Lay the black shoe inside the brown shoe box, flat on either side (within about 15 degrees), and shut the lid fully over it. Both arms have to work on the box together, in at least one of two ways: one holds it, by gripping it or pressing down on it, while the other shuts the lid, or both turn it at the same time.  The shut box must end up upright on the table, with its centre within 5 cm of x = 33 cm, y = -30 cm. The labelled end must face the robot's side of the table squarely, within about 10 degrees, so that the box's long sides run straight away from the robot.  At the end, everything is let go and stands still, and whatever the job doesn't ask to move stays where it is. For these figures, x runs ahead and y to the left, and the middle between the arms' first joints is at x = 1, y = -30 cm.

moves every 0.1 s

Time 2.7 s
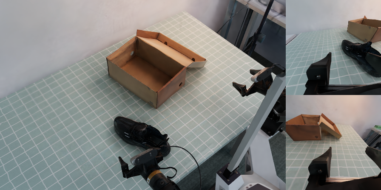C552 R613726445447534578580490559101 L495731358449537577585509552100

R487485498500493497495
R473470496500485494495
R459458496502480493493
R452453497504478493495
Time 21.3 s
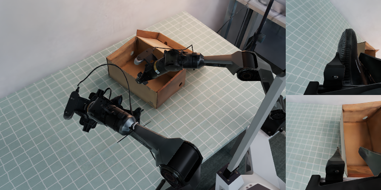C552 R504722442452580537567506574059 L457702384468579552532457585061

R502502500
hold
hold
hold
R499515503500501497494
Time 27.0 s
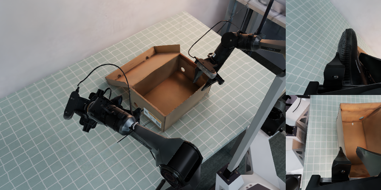C552 R560721430458587475439493579044 L457702384468579552532457585061

R461500503502520487500
R460501503503522489506
R459500502503523491506
R460499502504525494500
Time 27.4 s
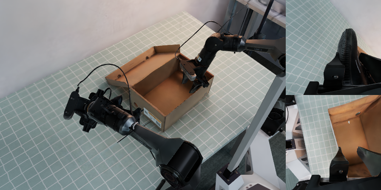C552 R548722428467593484457500590049 L457702384468579552532457585061

R459499502505526495500
R460499502505527498500
R460499502505527500500
R462498502505527502500
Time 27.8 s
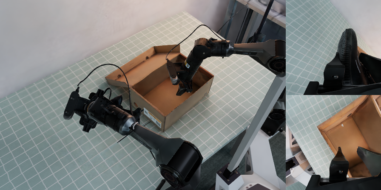C552 R537722426470595497484498599050 L457702384468579552532457585061

R461497502505526503500
R462496502504526505505
R463497501504526507505
R465497501504526508500
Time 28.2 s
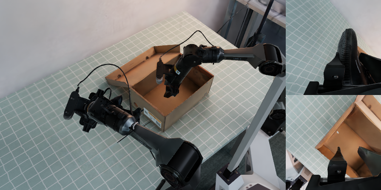C552 R527722425469594509512494599054 L457702384468579552532457585061

R465497501503525509500
R473496503503517507500
R476496503502515508500
R477496502503514508500
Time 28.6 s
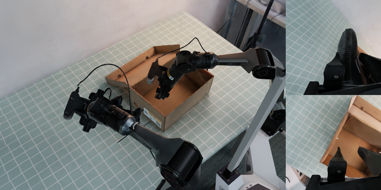C552 R520723424466593518532494594054 L457702384468579552532457585061

R477496502502515508500
R481496503502510507500
R483496503502508506500
R484496503502508506500
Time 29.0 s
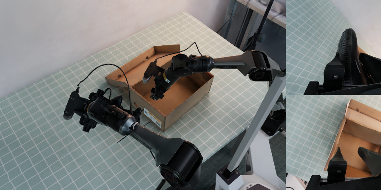C552 R516723423465591522543495590054 L457702384468579552532457585061

R483496503502509507500
R484496502502508507500
R484496502502508507500
R484495502502507507500
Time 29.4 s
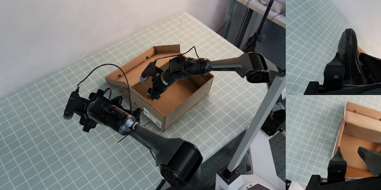C552 R514723423463589526552496586054 L457702384468579552532457585061

R486495503502505506500
R489496503502502504500
R491496504502501503500
R492496503502501503500
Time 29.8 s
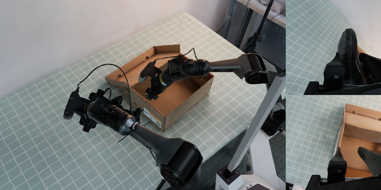C552 R512723423463589527554497584054 L457702384468579552532457585061

R493496503502500503500
R493496504502500503500
R494497503
R495498502
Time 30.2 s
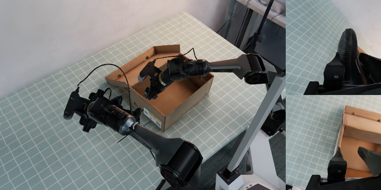C552 R511722423462588529554496584054 L457702384468579552532457585061

R496498501
R497499500
hold
hold
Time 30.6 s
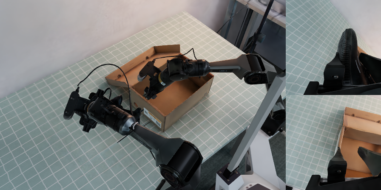C552 R510722423460587529554497584054 L457702384468579552532457585061

hold
hold
R496501496499507504500
R492501491499514508500
R489510489498518510500
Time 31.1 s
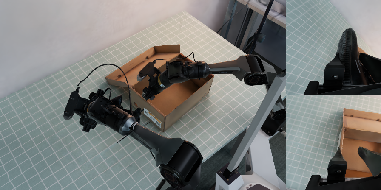C552 R509722422459585532562500579054 L457702384468579552532457585061

R487519489498519509500
R490532496499513503493
R494541502501508497493
R496536503501503494500
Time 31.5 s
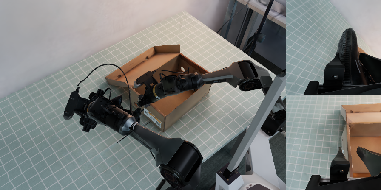C552 R505731419460584537572504570048 L457702384468579552532457585061

R499528504501501494487
R500521503501501495487
R501511503501501497460
R502505503500501498464
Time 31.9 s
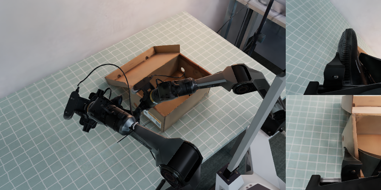C552 R505739420464585538572499569017 L457702384468579552532457585061

R502501503500500499480
R503501502500500499487
R503500502500501499487
R503501502500501499487
R510497497500492499490
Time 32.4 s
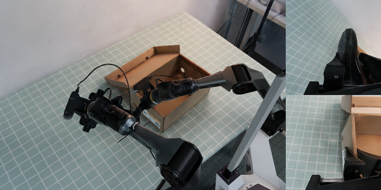C552 R505739420464585538572499570013 L457702384468579552532457585061

R518493492500484499490
R524494488500478499490
R524494487500475500490
R522494486501473501490
